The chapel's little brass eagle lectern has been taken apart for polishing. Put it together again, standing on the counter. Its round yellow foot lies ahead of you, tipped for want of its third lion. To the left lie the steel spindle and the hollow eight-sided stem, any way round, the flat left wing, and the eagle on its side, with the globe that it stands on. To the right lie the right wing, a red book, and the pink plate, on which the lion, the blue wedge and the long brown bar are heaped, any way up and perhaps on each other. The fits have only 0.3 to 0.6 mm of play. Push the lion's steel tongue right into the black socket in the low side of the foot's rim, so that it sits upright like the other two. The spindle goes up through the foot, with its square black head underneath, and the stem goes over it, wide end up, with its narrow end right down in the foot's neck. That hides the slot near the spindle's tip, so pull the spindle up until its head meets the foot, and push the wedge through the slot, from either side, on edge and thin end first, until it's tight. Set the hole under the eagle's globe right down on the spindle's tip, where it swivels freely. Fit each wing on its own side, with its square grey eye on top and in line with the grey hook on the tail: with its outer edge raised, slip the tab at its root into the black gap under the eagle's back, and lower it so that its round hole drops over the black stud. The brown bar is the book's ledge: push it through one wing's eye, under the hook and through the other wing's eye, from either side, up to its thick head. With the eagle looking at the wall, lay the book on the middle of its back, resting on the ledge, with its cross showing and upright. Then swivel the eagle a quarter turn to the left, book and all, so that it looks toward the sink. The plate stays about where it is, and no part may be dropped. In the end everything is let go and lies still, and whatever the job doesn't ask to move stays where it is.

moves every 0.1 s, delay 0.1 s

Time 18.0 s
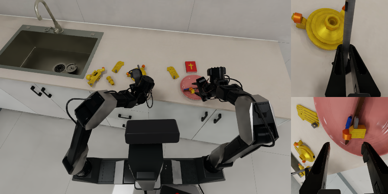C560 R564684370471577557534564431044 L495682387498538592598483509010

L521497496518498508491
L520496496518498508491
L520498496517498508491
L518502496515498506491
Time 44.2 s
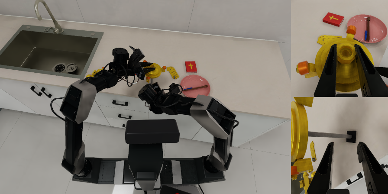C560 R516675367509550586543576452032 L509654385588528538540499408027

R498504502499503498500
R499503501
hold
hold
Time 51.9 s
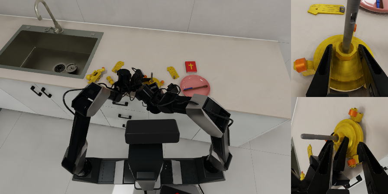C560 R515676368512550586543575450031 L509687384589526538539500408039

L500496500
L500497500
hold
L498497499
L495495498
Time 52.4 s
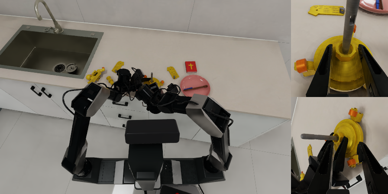C560 R515676368512550586543575450031 L509687384589526538539500408039

L489490497
L484487496500499500500
L478488497496496500500
L475490498492494500500
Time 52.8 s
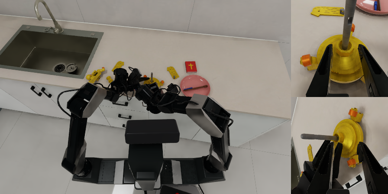C560 R515676368512550586543575450031 L504683382588526539541499409039

L471493500487491499500
L469494501485488499500
L467495501485488499500
L468495501485488499500
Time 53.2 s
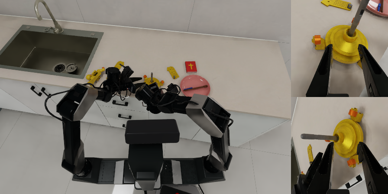C560 R515676368512550586543575450031 L493681382583533545552480417039

L467495502485488499500
L468496501485488499500
L467495501485488499492
L467495501484488499492
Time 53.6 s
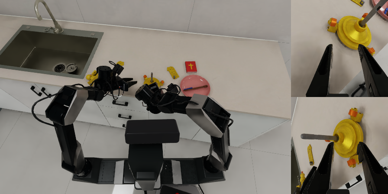C560 R515676368512550586543575450031 L480679381577541549564462433037

L467495502484487499495
L468494503485487499500
L470495504486488499500
L472497506486488499500
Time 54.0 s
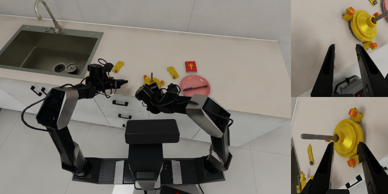C560 R515676368512550586543575450031 L468679381569551551572448454032

L476500509485488499500
L479503510485487498500
L481505512485487498500
L481508512484488499500
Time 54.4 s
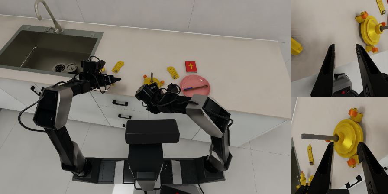C560 R515676368512550586543575450031 L460679383562560550576438479032

L481508513484488499500
L482506513485488499500
L482507512485488499500
L482507512484488499500
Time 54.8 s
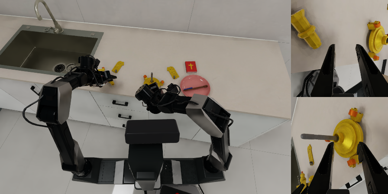C560 R515676368512550586543575450031 L453682387556569546575435505032

L482507512485489499500
L484506512487490500500
L488505510490492500500
L491504508492494499500
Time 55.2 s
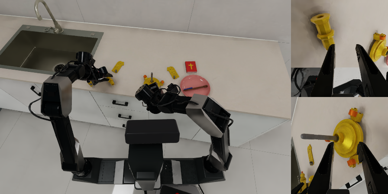C560 R515676368512550586543575450031 L447684390552576539572437527032

L491504506493495499500
L491504506494495500500
L492504505494495500500
L495503504495496500500
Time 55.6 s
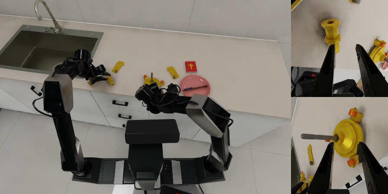C560 R515676368512550586543575450031 L444685392550579536570438537032

L494503504495496500500
L494503505495496499500
L495502504497497499500
L497502502
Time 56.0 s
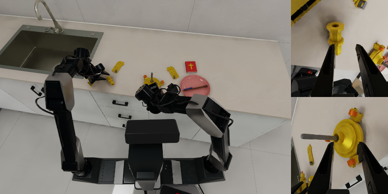C560 R515676368512550586543575450031 L442686393549580534567440543032

hold
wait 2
L501504501
L502508502499499500500
L503512501
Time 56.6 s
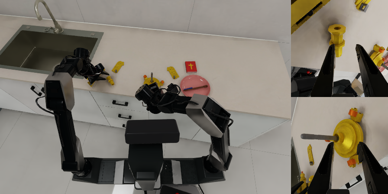C560 R515676368512550586543575450031 L442687393549580534567440544032

L504514501
L504513501
L504509500
L503508501
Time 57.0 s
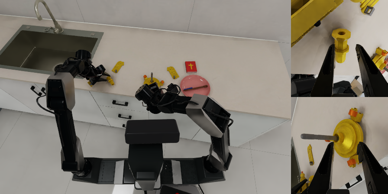C560 R515676368512550586543575450031 L443691394549580534566440545032

L503508501
L504509501
L503507500
L503506500
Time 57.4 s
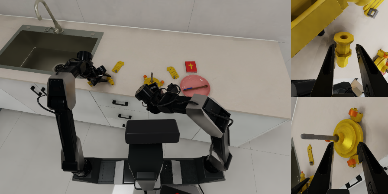C560 R515676368512550586543575450031 L443693394549580534566440545032

L502505500
L502504500
L502503500
L502502500500499501468
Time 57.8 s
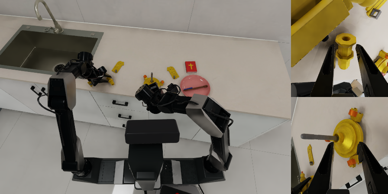C560 R515676368512550586543575450031 L443694394549580534566440545032

L502502500500499501468
L502501499500500500480
L501501499499500500480
L500501500499500500480
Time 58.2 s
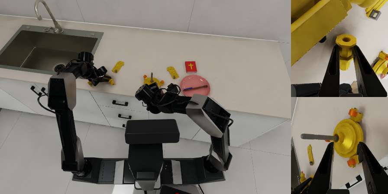C560 R515676368512550586543575450031 L444694395548580535566440545020

hold
hold
hold
hold
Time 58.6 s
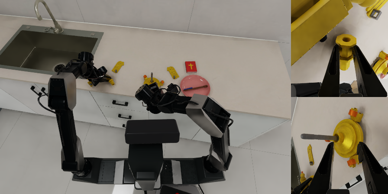C560 R515676368512550586543575450031 L444694395548580534566441545020

R501498501500499501500 L500497500
R502495502500497503500 L500492500
R505489503499492507500 L502483499501500501490
R509483504498490510500 L504474500504500501490
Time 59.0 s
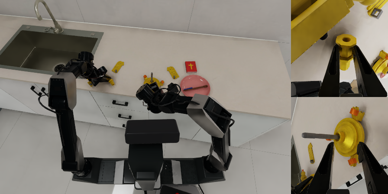C560 R515675368505552585544576451031 L444693394548582532567442547020

R513478506499489512500 L512469500509501504490
R513476506499488513500 L518468498513501506490
R514478506499488513500 L527469495517502507490
R514477506499489512500 L529471493518502508490
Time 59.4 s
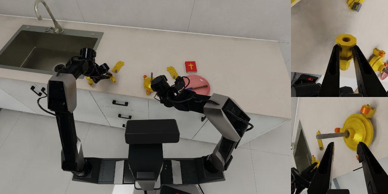C560 R518668371481554582539581456031 L449684394541580544572442539020

R514478506499489512500 L531472492518502509490
R513478506498488512500 L531472492519502509490
R514479506498489511500 L532472492519502509490
R514479506499490511500 L531473492518502509490
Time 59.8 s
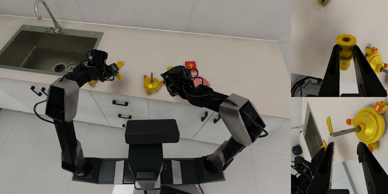C560 R521661373458553574534584458031 L460675392529574561581447525020

R511483505500493508500 L531473492518502508490
R509488505500496505500 L531473492518502508490
R504494502500497502500 L531474492518502509490
R502498501 L532475492519503509490
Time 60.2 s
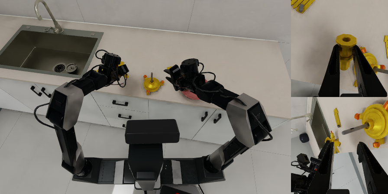C560 R524656374449550570530587460031 L471667391519561576589456513020

L531478492518503508490
L530480491518502508490
L530481492518501508490
L531484492517502509490
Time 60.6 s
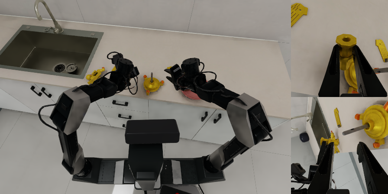C560 R524656374449550570530587460031 L482659389513543589594467502020

L531486492517502509490
L531486492517502508490
L531485492517502508490
L528486493516501508490
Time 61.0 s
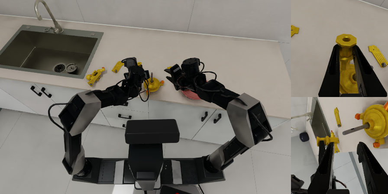C560 R524656374448550570530587460031 L494655387510524597598483494020

L518490495511501504490
L515492495509501503490
L513490496509500504490
L514489497509500503490
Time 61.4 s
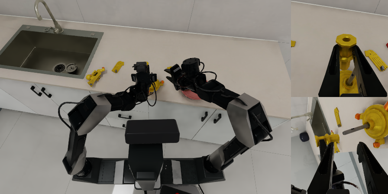C560 R524656374448550570530587460031 L500653385509512599599493492020

L513491496508501502490
L506493498505500500490
L504495498504500500490
L504495499505500501490
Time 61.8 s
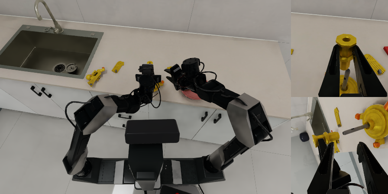C560 R524656374448550570530587460031 L504651385510505599600497491020

L506496498505500502490
L506499498504500502490
L504500498
L501500499
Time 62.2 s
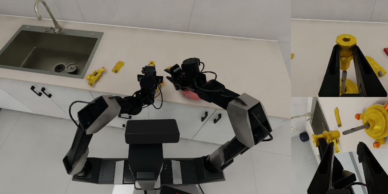C560 R524656374448550570530587460031 L507652384510501599599501490020

L499498500
L499496500
L498495499
L498495499
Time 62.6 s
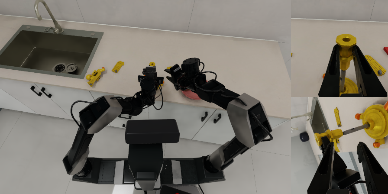C560 R524656374448550570530587460031 L507653384510500600600500490020

L499495500
L499496500
L499498500
hold
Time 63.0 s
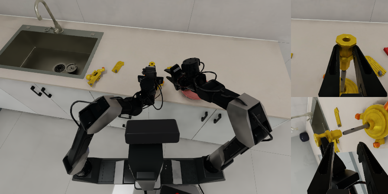C560 R524656374448550570530587460031 L507652384510500600600500490020

hold
hold
hold
L500501499
L500502498500500499490
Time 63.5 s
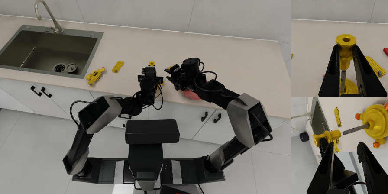C560 R524656374448550570530587460031 L507652384510500600600500490020

L500503498
L501505498
L501507499
L501509499
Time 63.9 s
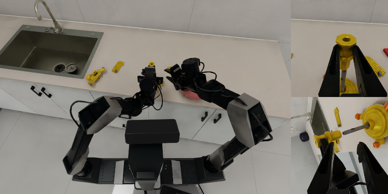C560 R524656374448550570530587460031 L506652384510499600600499490020

L501510500
L502512500
L501511500
L501511500
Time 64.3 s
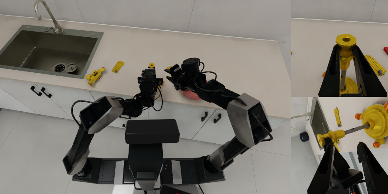C560 R524656374448550570530587460031 L507655384510499600600499490020

L501508500
L501508500
L501508500
L500506500
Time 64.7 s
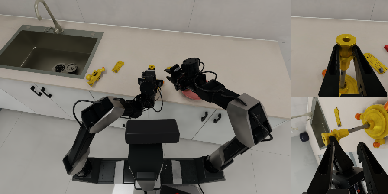C560 R524656374448550570530587460031 L507657384510499600600499490020

L500504500
L501503500
L501502501
L501502501
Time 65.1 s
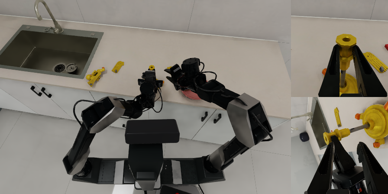C560 R524656374448550570530587460031 L507658384510499600600499490020

L500502500
L500502500
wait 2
L500504500
L500507500
L500514500
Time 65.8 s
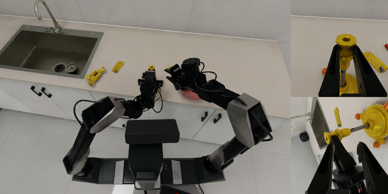C560 R524656374448550570530587460031 L507659384510499600600499490020

L500519500
L501523500
L500523500
L500517500
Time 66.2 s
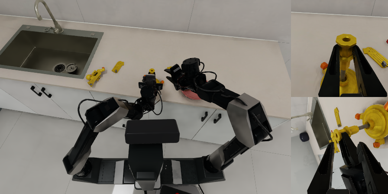C560 R524656374448550570530587460031 L507667383510499600600499490020

L499513500
L499510500
L499509500
L500508501
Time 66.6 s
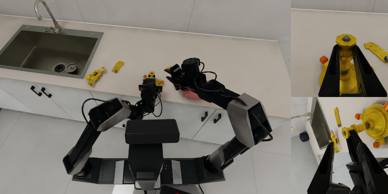C560 R524656374448550570530587460031 L507671383510499600600499490020

L500508501
L499508501
L499507500
L499505501
